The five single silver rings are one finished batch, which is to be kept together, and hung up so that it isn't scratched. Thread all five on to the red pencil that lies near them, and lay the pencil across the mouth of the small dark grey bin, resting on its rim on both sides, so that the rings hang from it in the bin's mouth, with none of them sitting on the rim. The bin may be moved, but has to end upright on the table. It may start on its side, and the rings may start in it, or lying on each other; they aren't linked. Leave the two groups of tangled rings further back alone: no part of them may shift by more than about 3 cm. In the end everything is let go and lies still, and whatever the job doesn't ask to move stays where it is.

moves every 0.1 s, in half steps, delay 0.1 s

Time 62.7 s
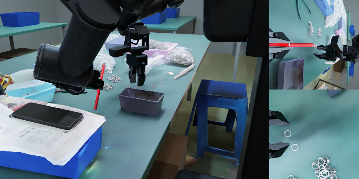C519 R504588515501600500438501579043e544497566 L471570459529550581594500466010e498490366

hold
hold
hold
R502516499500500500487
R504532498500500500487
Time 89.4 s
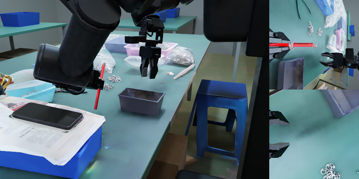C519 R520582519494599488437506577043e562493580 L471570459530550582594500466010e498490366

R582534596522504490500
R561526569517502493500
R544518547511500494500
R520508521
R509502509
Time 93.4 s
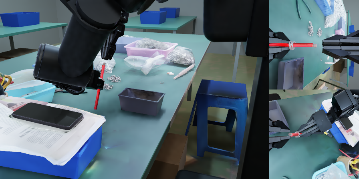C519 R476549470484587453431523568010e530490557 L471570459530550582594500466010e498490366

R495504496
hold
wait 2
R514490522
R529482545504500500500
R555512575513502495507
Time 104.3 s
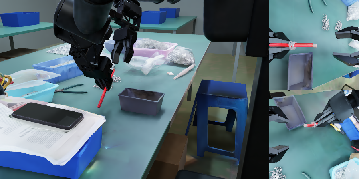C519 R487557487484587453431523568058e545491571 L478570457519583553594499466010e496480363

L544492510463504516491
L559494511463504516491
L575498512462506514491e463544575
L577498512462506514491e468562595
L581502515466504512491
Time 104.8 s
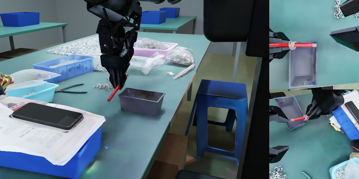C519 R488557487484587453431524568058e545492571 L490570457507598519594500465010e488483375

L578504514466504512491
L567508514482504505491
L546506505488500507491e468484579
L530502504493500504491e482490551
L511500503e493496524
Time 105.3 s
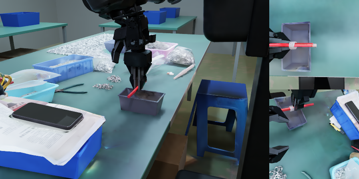C519 R488557487484587453431524568058e545492571 L505572459501600501593500464010e482491396

hold
hold
hold
L502510504
L504522507498496501491
L506524503
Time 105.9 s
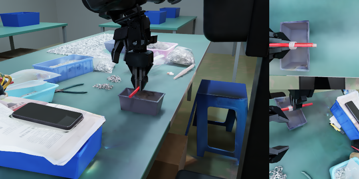C519 R488557487484587453431524568058e545492571 L505573460500600501593500464010e481490399

L505522502e488480511
L502516499e482466512
L494512497
L496506497500500500517
L500502500500500500517
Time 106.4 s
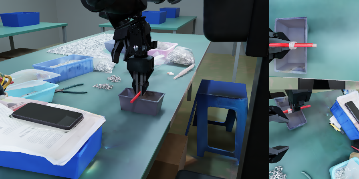C519 R488557487484587453431524568058e545492571 L506577460500600500594500466011e480488401

L499500498500500500514
hold
hold
hold
hold
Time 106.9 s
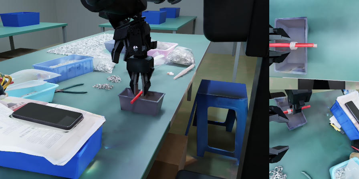C519 R488557487484587453431524568058e545492571 L506577460500600500594500466025e479486401

L500478500
L500456500
L496430505e478448505
L496416505e471428509
L489428504
L493448504
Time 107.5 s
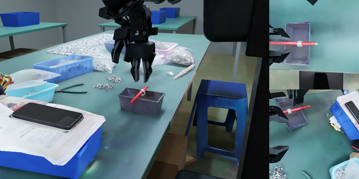C519 R488557487484587453431524568058e545492571 L507562460501600500594499466025e476479402

L496474502
L496492502e493478504
Le495484503
hold
hold
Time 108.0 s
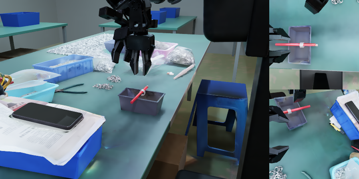C519 R488557487484587453431524568058e545492571 L506559460500600500594500466025e474473403

hold
hold
hold
hold
hold
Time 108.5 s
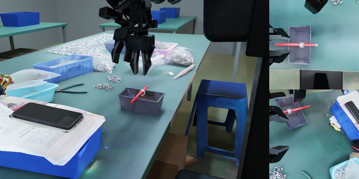C519 R488557487484587453431524568058e545492571 L506559460500600500594500466025e474473403

hold
hold
hold
hold
hold
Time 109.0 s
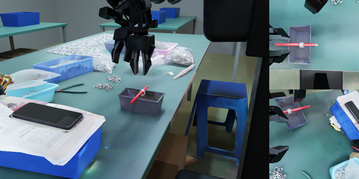C519 R488557487484587453431524568058e545492571 L506559460500600500594500466025e474473403

hold
hold
hold
hold
hold
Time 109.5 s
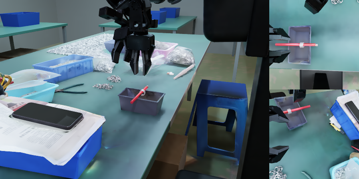C519 R488557487484587453431524568058e545492571 L506559460500600500594500466025e474473403

done
